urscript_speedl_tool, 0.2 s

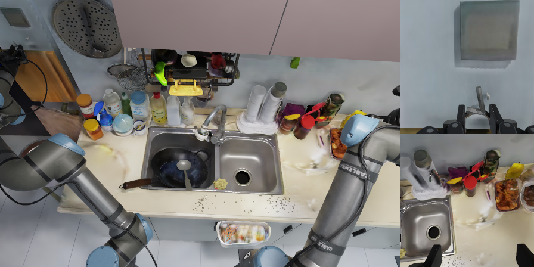R 568 687 464, 8 87 49, 99 0 -16, 82. L -762 861 941, -6 4 100, 100 -1 6, 29. Camera 1314, 4 85 52, 100 -4 0

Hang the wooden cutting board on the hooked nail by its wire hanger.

speedl(in_tool([0.000, 0.000, 0.000, 0.00, 0.00, 0.00]), a=5) # right
rq_move(15) # right
speedl(in_tool([0.009, 0.047, 0.089, 0.00, -0.27, 0.01]), a=5) # left
rq_move(255) # left
